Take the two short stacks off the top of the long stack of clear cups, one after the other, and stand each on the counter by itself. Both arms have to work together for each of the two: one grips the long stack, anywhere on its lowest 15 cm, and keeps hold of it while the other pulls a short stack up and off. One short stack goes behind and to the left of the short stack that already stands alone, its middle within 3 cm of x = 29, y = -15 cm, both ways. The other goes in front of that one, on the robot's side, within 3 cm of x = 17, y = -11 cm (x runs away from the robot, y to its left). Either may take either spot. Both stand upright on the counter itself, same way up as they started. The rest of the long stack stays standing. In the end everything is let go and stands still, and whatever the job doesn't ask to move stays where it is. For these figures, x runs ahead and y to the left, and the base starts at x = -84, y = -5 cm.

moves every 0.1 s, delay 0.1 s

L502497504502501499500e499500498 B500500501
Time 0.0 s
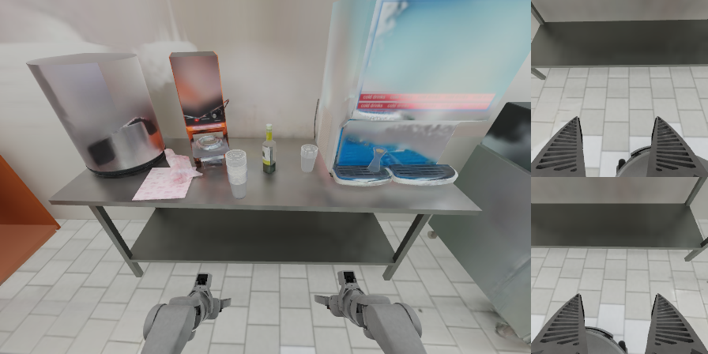C536 R561713348498586551600502500119e552609229 L449715348499587549600503497119e436609230 E500536

L507487513506503498500e497499493
L514471524512505496500e494497486
L521455531518508494500e492495480
L531440531522512493500e490493475
L537428526524514493500e489492472
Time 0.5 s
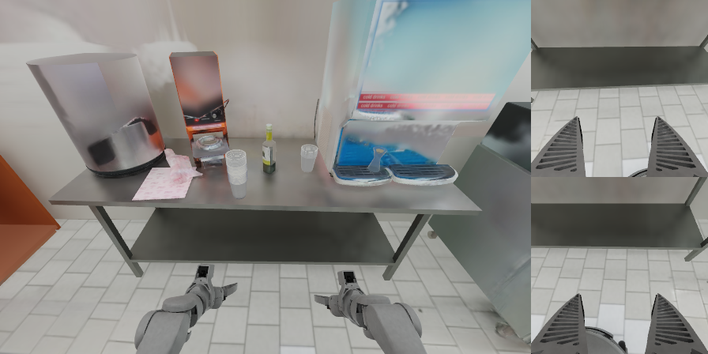C536 R561713348498586551600502500119e552609229 L461692362516568571598495483119e433606222 E500536

L542419518525516494500e488490472
L546416507524518495500e488489473
L547419496521518496500e489489476
L542429488518516497500e491490479
L533446485514513498500e493491483
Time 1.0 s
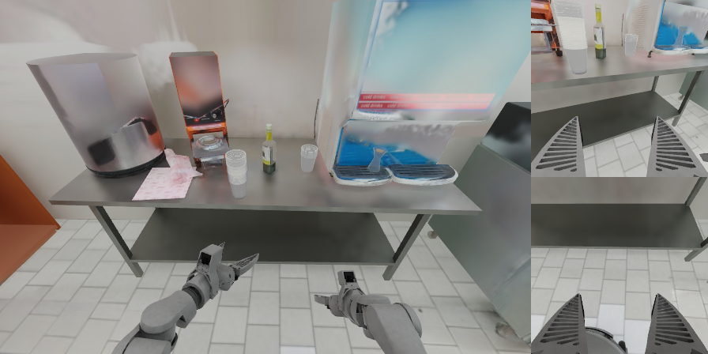C536 R561713348498586551600502500119e552609229 L482654364542537583590497456119e429603213 E500536

L521469488509508499500e495494490
L507489494503503500500e497497496
L502499497
L501501498
L501501498
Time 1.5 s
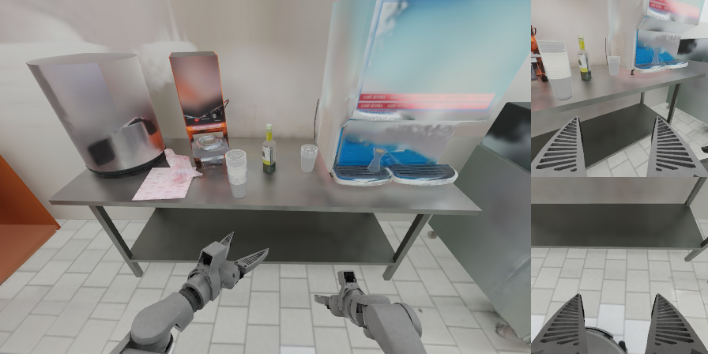C536 R561713348498586551600502500119e552609229 L487646362548531582586500450119e427601209 E500536

L501501498
hold
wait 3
R499498504e501500501
R497489515503499501500e504501504
R492476530506498501500e508502508
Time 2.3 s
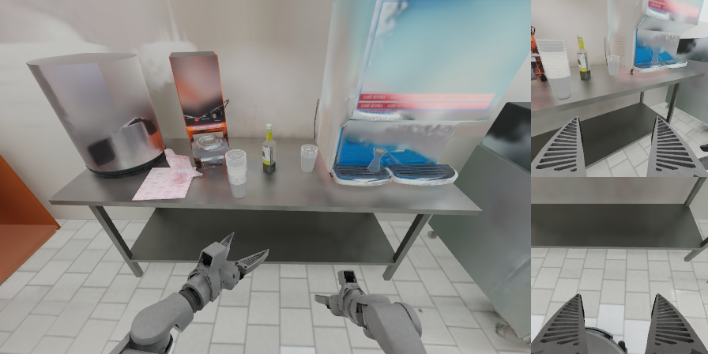C536 R560711351497585553600502501119e554609231 L487646361548531582586500449119e427601209 E500536

R488461545509498502500e512503513
R486448558512497502500e517503518
R482436564514495503500e521503522
R477425567515494503500e524502525
R472416565516493503500e527500529
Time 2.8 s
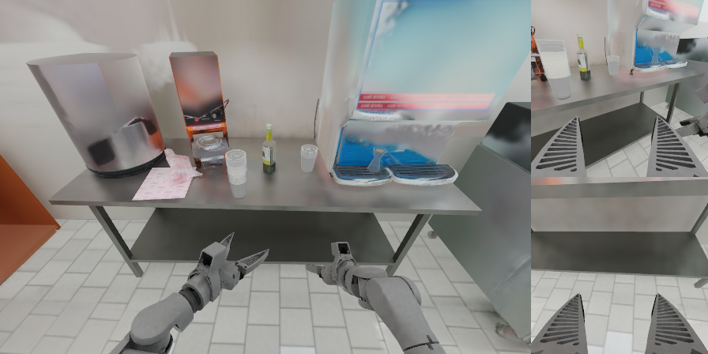C536 R551686375489574567599507508119e561610238 L487646361548531582586500449119e427601209 E500536

R467410560516492503500e530498531
R464406552515491503500e532495534
R461404542515490503500e534492535
R458408529513489503500e535489535
R457414517511488502500e536485535
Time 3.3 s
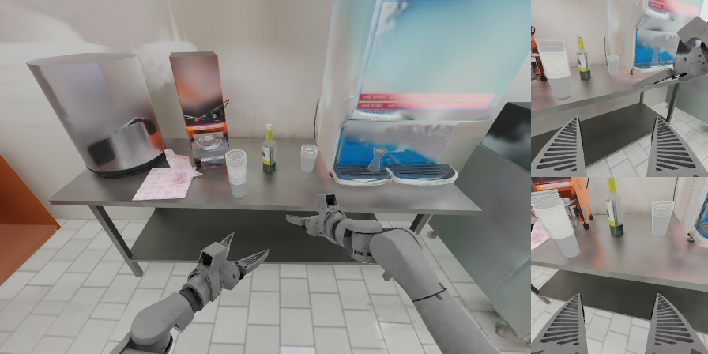C536 R529642396472555579596511527119e577607253 L487646361548531582586500449119e427601209 E500536

R459421506510487500500e536481535
R463430496508488499500e536478533
R467442487505488498500e536475530
R472452480504489497500e534473528
R479463475502490496500e533471524
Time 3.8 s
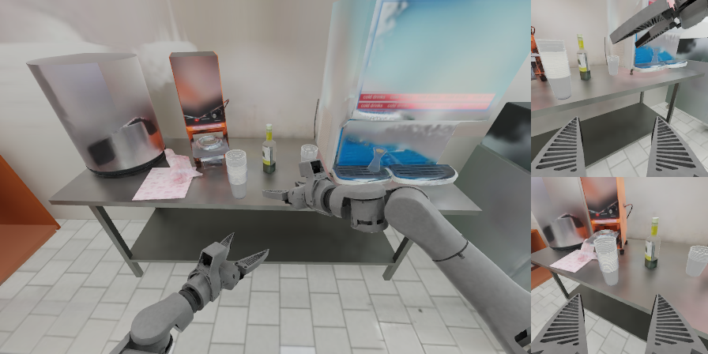C536 R508612390454548575587507549119e594597267 L487646361548531582586500449119e427601209 E500536

R485473472500491495500e531470521
R493480472499492494500e528470517
R498486472499493494500e526472513
R502493473498495494500e523473510
R504497475497496495500e520475508
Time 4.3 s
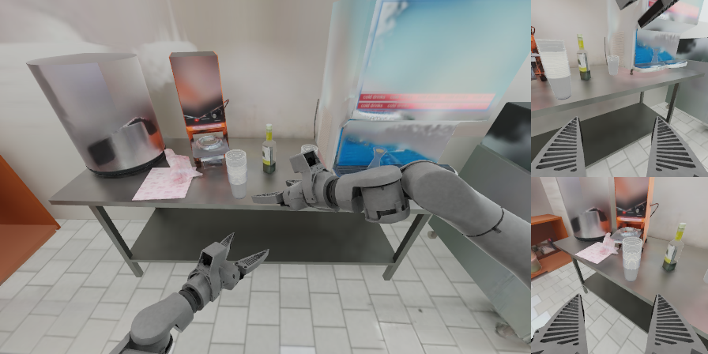C536 R503606373449556565579502561119e607584275 L487646361548531582586500449119e427601209 E500536

R506497480498497495500e516479506
R507498484498498496500e512483504
R506499488498499497500e509487503
R504500493e506492502
R502499498e502496501
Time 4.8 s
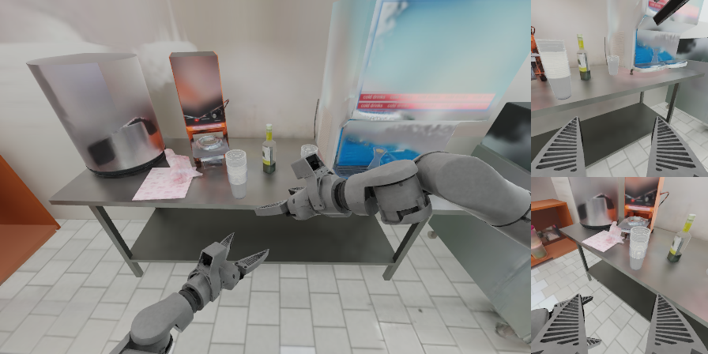C536 R505606365450561561577500563119e613576276 L487646361548531582586500449119e427601209 E500536

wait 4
B505502500
B509503500
B514505500
B518507500
B520508500
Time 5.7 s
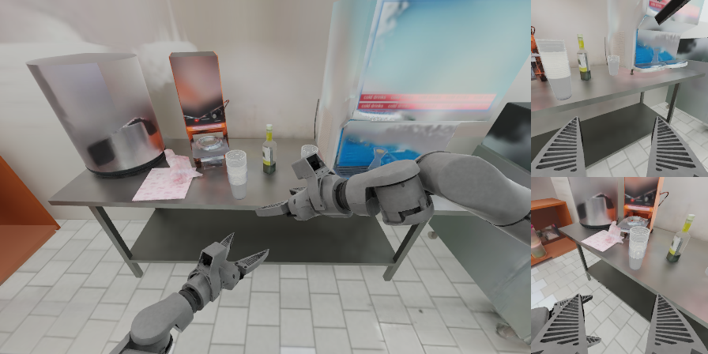C536 R505606366450561561577500563119e613576277 L487646362548531582586500449119e427601210 E500536

B520508500
B520508500
B520508500
B520508500
B521509500
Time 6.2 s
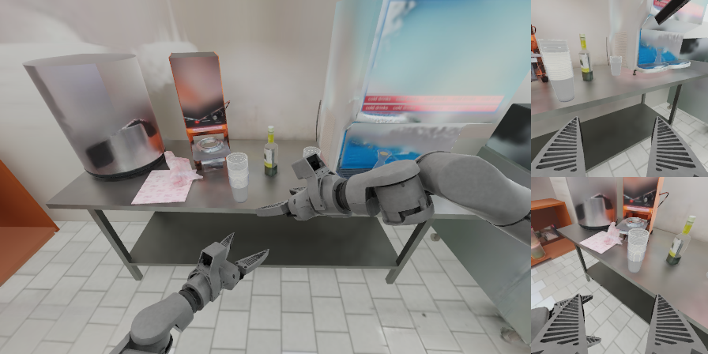C536 R507604365450561561577500564119e616574277 L489645362548531582587500450119e430599209 E500536

B521509500
B521509500
B521509500
B521508500
B520508500
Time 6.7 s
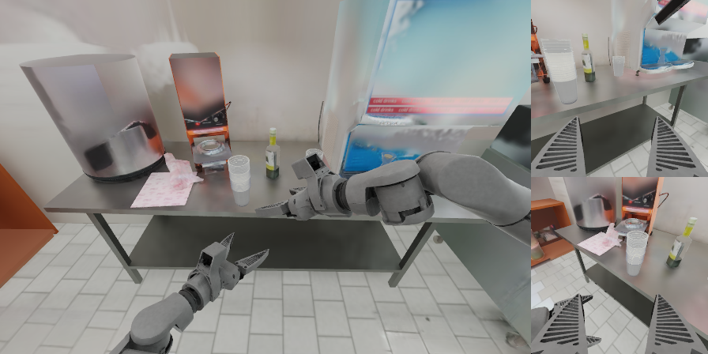C536 R505606365449561561577500564119e614576278 L487646361547531582587500450119e428601208 E500536

B520508500
B520508500
B520508500
B521509500
B521509500
